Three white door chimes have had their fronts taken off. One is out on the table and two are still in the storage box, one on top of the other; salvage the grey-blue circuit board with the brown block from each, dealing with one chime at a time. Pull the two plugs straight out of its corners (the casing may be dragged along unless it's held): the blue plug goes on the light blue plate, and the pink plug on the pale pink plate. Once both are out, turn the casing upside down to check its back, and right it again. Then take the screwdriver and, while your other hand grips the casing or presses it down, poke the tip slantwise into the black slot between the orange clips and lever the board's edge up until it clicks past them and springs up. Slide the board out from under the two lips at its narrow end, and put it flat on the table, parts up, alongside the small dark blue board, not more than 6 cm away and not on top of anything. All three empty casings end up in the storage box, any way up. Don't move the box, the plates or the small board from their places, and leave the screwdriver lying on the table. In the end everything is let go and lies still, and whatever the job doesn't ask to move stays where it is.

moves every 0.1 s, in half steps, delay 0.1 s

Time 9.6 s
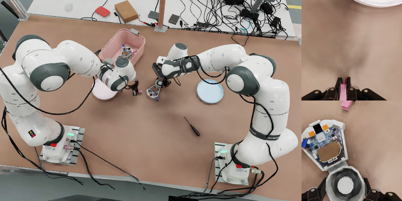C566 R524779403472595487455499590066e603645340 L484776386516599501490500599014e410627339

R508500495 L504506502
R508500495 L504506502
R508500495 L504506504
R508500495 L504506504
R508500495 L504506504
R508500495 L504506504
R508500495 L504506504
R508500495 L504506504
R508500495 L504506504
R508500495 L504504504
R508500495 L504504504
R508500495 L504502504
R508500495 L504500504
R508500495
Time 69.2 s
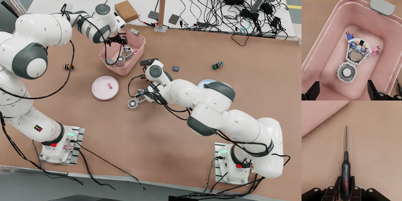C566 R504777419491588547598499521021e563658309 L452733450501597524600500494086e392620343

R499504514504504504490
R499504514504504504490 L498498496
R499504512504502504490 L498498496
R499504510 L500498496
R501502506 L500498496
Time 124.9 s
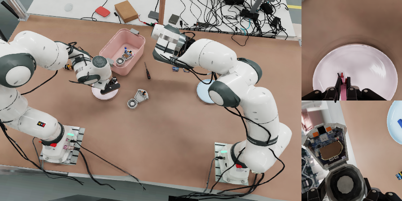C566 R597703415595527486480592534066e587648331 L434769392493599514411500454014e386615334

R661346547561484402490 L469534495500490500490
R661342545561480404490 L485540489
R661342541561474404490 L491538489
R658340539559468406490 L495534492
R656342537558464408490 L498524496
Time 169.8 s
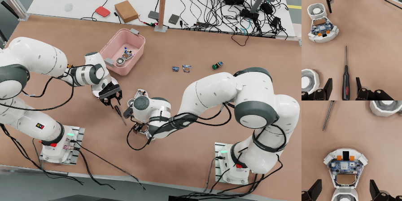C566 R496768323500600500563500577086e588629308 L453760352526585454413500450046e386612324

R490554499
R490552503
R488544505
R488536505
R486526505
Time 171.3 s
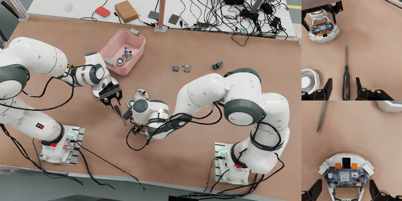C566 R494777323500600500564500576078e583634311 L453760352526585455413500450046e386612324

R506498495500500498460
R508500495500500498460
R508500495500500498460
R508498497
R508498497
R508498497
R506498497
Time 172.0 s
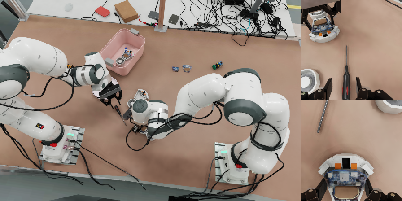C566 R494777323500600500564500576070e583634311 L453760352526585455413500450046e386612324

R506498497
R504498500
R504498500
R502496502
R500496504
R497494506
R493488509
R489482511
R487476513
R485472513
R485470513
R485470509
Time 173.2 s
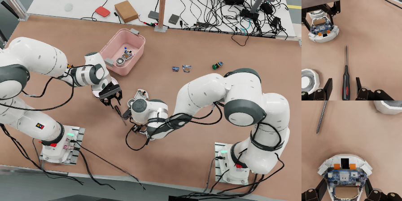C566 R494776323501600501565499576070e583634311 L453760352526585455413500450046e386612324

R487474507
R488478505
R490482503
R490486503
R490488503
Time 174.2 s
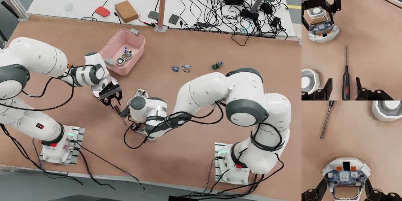C566 R492773325500600500565499576070e584633311 L453760352526585455413500450046e386612324

hold
hold
R502492500 L503488510500494500540
R502484500 L508476519502488502540
R511468515498506500490 L518450542504472504540
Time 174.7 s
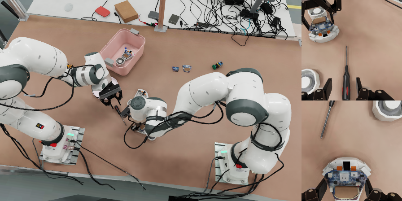C566 R492773324500600500564500576070e584633311 L453760352526585455414500450048e386612324

R521454530498510498490 L528424564505456506528
R544452562498518498490 L539398593507436509516
R565456588498524496490 L545382614507422511500
R589474614497532494490 L547388634507408513500
R607494629495538494490 L544402647505398516500
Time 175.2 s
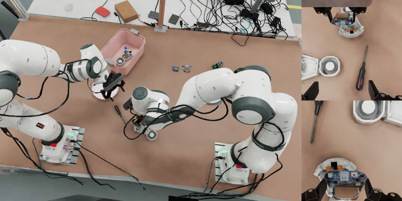C566 R496766333502600497572501570070e589630312 L459747366535588469434500425089e382610316

R617508638493542495490 L533432660504390518500
R620516639493544495490 L524458668500386520500
R617516638493544495490 L511478676496386520500
R613514636493544495490 L505494678494388517500
R577510589496530496490 L509506636493420511500
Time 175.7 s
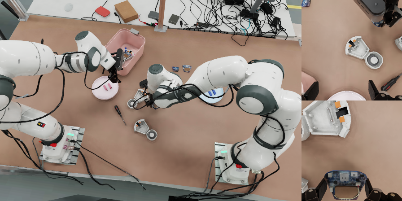C566 R517766361504600491588501548070e597629318 L462734394536593501500501400089e381610312

R571510594496532496490 L501514641491422509500
R570512602494534497490 L490516654489416509500
R580514627491540495490 L477512677487402511500
R592522648490544497490 L468508694487396509500
R595530658490546497490 L464516690485394509500
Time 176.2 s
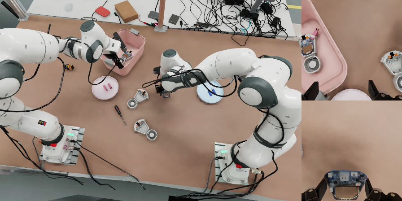C566 R535766380504599486596500526070e603630324 L458732419525595517554501416089e383612324

R593536660490546499490 L461524678481392512500
R587542653490544499490 L470546646479402512500
R580542645490542499490 L481564618479412512500
R564546625490534499490 L492596583483434512500
R550550606492528499490 L495620559487452511500
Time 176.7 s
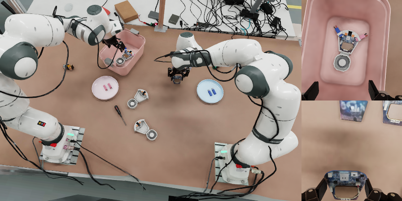C566 R554768407499598478600501498070e608637335 L451734443510598517593497464089e387618341

R527554574496518498490 L496634541491470511500
R513556551498512496490 L495640535495482511500
R501554530500506496490 L495624535499490508500
R498550518500504496490 L495610533501494508500
R497544514 L493584533503494508500
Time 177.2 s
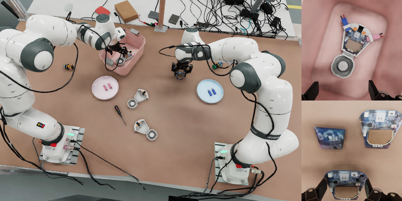C566 R560775417496597475599501489070e610645343 L451755445506599512597497478089e392626353

R498538516 L493562533503494508500
R498532516502504496490 L493540531503494508500e509530533
R498528516504504496490 L493528531503496508500
R500526516504504496490 L493520529503496508500
R500524516504504496490 L494520527503496506500
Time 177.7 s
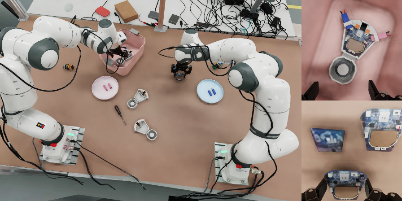C566 R560778417496596474599501489070e609648344 L451762446505599512598498478089e394630357

R500522516504504496490 L494522525503496506500
R500522516504504496490 L492522525501496506500
R500522516504504496490 L496522520
R500522516504504496490 L498518516
R499518512 L499512508
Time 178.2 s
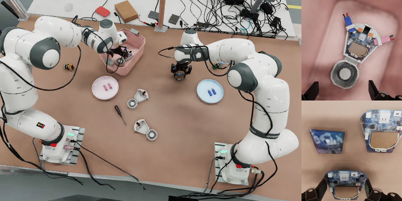C566 R560779417496597474599501488070e609648344 L451763448503599514598500479089e394631358

R501510508
R503502506 L500496496
R504496504 L499492494
R504494502 L497492494
R504496498 L495492494
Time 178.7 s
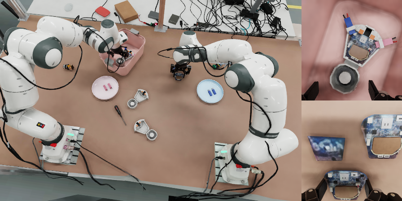C566 R559781419497597476599500486070e607651345 L451766450502599513598500480089e395633360

R504496496 L495494494
R504496496 L495494494
R504496496 L495494494
R504496496 L495494494
R504496496 L495494494
R504496496 L495494494
R504496496 L495496494
R504496496 L495500494
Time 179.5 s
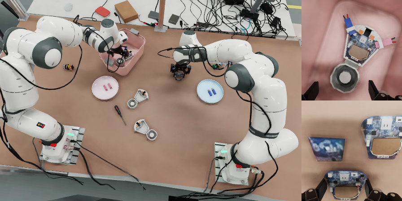C566 R560781419497597476599500487070e607651345 L451765450502599513598501480089e395633360

R502496496 L495502494
R502496496 L498502496
R501496494
R501496494
R501498494
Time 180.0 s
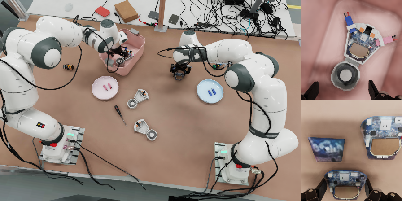C566 R560781419497597476599499487070e607650345 L451765449502599513598501480089e395632359

R501498494
R502500496
hold
hold
hold
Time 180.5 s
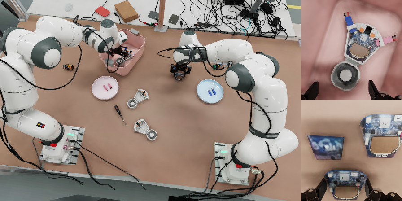C566 R560781419498597476599499487070e607650345 L451765449502599513598501480089e395632359

hold
hold
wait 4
R498500500500500500514 L500508500
R498500500500500500514 L502514502
R500500500500500500514 L502528504
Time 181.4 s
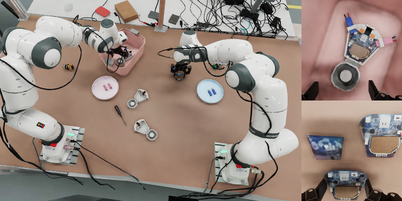C566 R560781419497597475599499487072e608650345 L450765449502599513598501480089e395633360

R500500500500500500510 L505540506
L507556507
L509568509500502500500
L509570511
L509566511
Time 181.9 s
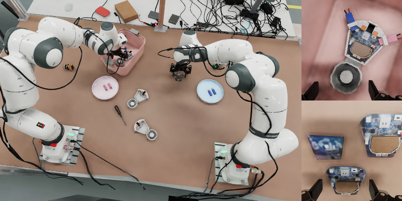C566 R560781419497597475599499487084e608650345 L450770449502599513598500480089e395634361

L509552513
L509538515
L512526517
L512518517
L512514519
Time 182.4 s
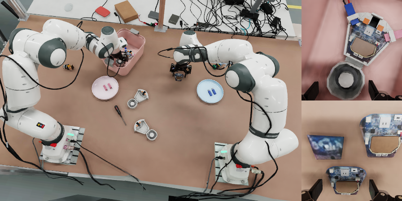C566 R560781419497597475599499487084e608650345 L450776448503599513598500479089e397637364

L512514519
L512514519
L512514519
L512516517
L509514511
L505510508500500500460
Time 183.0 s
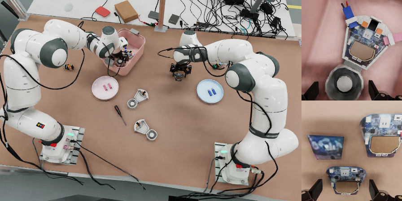C566 R560781419497597475599499487084e608650345 L451777449502599513598500479089e397638364

L500504502500500500460
L498498500500500500460
L498494498500500500460
L498494496500500500460
L498494496500500500460
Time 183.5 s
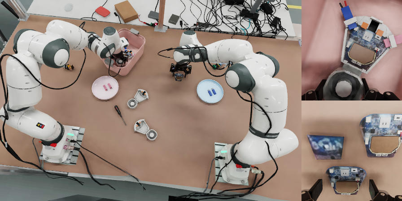C566 R560781419497597475599499487084e608650345 L451778450502599513598500479067e398640366

L498494496500500500460
L498494496
L498494496
L498494496
L498494496
L498494496
L498494496
L498484496
L498474496
L498450496
L495430494
L497404490
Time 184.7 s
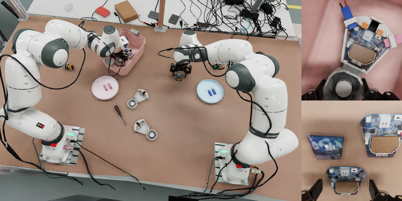C566 R560781419497597475599499487084e608650345 L451775451502599514598501479067e397638364

L497386488
L498376484
L498372480
L498374478496500496490
L500378478495502494490
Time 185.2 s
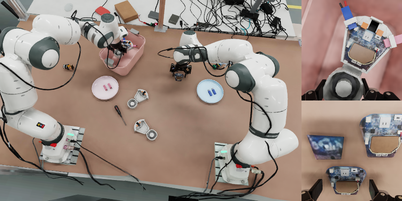C566 R560781419497597475599499487084e608650345 L451754453500599516598503480067e394630356

L510382473493508495490
L519382468493514495490
L548396453493530495490
L573408441493542495490
L607436422493562495490
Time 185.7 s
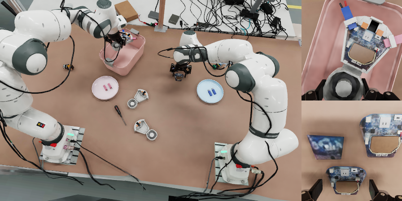C566 R560781419497597475599499487084e608650345 L453732449500599516597504474067e390622347

L632460407493574495490
L647482398493586495490
L652496391491592495490
R500490500 L652500391492600497490
R500478500 L653502395492604497490
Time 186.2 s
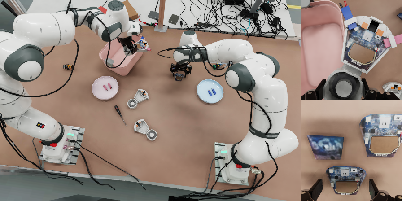C566 R560781419497597476599499487084e608649345 L476724431506599513574504433067e392619341

R505452491500510500500 L653508401491610495490
R512432483502518500500 L656516407489616495490
R524412460502540500500 L653538415489618495490
R536400438504558502500 L647558424489618495490
R546410415504582500500 L636592435489608495490
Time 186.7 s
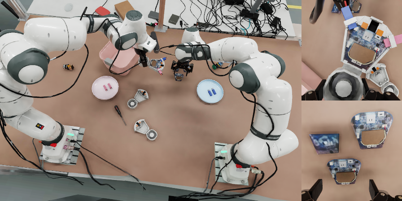C566 R562772418496597477597498475084e610643340 L499725410511599505512504401067e398622342

R553424399508598499500 L625620444492600497490
R546448387508610499500 L612646453492588497490
R537466382508614499500 L607660460491578495490
R521480383506618497500 L597662467491568493490
R506488391504618498500 L592658471491560493490
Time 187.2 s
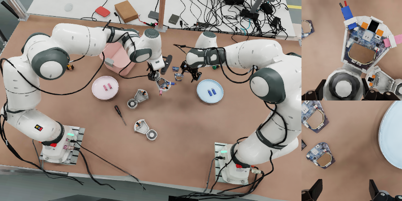C566 R570761402486598486562498422084e616624322 L515747397509600497455501411067e409635353

R484492397504618498460 L579636481493548493490
R467494403504618500460 L569616487493538493490
R443502407506608499460 L556584497495526492490
R427508406504598500477 L543562504495518492490
R418514417504574500492 L533544507497512492490
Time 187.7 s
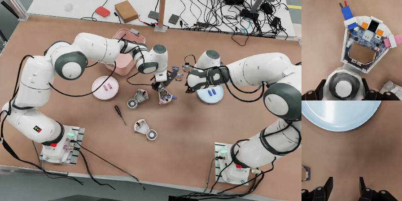C566 R566761382484599499491498400047e616616307 L524770392508599492435499424067e418650360

R415520430504554500500 L527536508497508494490
R429518454504532500500 L525530508497508494490
R443516473504518502500 L525528506497506494490
R465512495504508502500 L526526504497506494490
R479512508 L526524504497506494490
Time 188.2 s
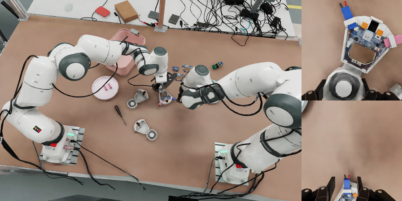C566 R553764368486599504463499407043e612616303 L524775393508599492433499425067e420654361

R485510513 L524520504497506494490
R487510515 L524518504497506494490
R487510513 L524516504497506494490
R487510513 L524516504497506494490
R487510513 L522516502495504494490
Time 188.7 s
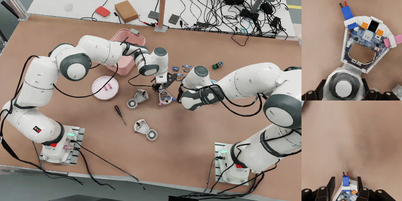C566 R552764368486599505462499408043e612616302 L525775393508599492433500426067e420655361

R489508509 L516512500496502496490
R489504509 L510506499
R491500507 L506500497
R492498505 L501494494
R496496500 L499490492
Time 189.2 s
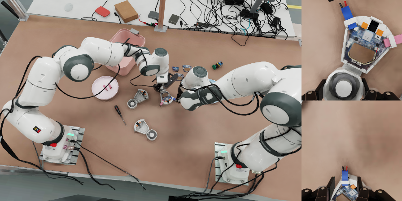C566 R551766369486599506462500408043e611617304 L528779394510599491431500427067e422659362

R498498498 L497492492
R500498496 L495492492
R502498496 L493494495
L494494497
L492494497
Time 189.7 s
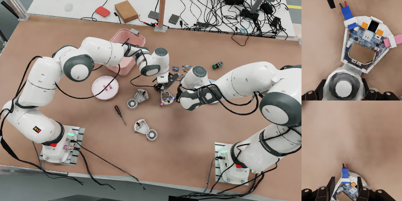C566 R551766370485599507462500408043e610617304 L529778393510599491432500427067e422659362

L492494499
L492494499
L492496499
L492496499
L492498499
L492500497
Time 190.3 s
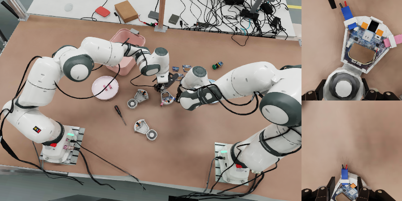C566 R551766369485599506462500408043e610617304 L529777393510599490432500427067e422658362

L494500497
L496502496
hold
hold
hold
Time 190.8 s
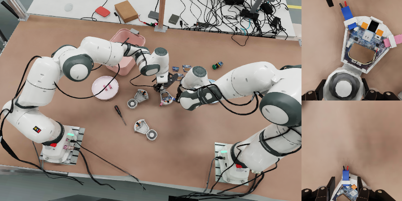C566 R551766369486599506462500408043e610617305 L528778393509599490431499427067e421658362

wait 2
R502502500
R504508502 L500504502
R504520502500502500500 L500508502
R506530501 L502512500
R506546501 L502514502
R508560503 L504514502
R507564505 L504512504
R505564506500504502500 L506512503
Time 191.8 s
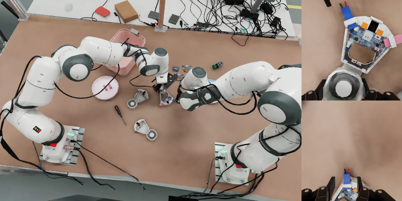C566 R551768369486599506461500408043e610617306 L527778392509599490431499427067e421658362

R501554506 L507512505
R499542506 L507510505
R497530508 L507510505
R495522511 L507510505
R495518511 L507510505
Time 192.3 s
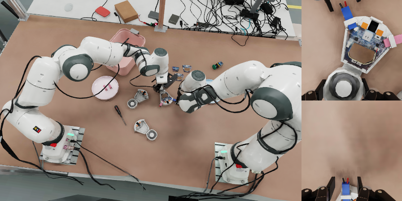C566 R552774368487599505459499409043e606620310 L527778392509599490431499427067e421658362

R495516511 L504510504
R495518511 L504510502
R495518511 L504506502
R495518511502498502460 L504506502
R497514508500498500460 L504506502
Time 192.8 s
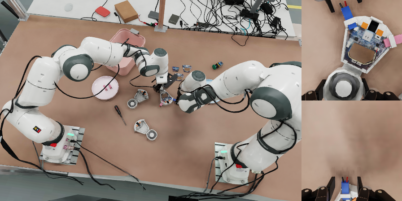C566 R552775369486599506459499409043e606621311 L527779393510599490432500427067e421658362

R497510506500498500460 L504506502
R498502504500498500473 L504506502
R500498500500500500487 L504504502
R500498500500500500487 L504504502
R500498500500500500487 L504502502
